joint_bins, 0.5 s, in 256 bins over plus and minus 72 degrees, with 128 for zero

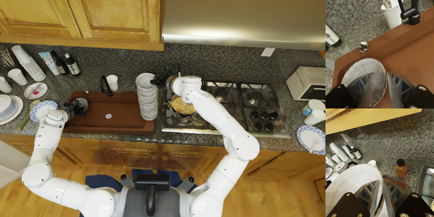R joints 27 -53 8 -85 152 41 -46, 587 12 418, 68 53 -51, 42 -85 -33, 3. L joints -15 -15 26 -65 -62 17 -30, 626 517 94, 79 -11 -61, -36 -88 -31, 23. Camera -81 -24 1113, 56 -1 -83, 2 -100 2

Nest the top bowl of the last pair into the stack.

122 131 126 121 123 124 131 0 135 124 129 132 123 122 132 79
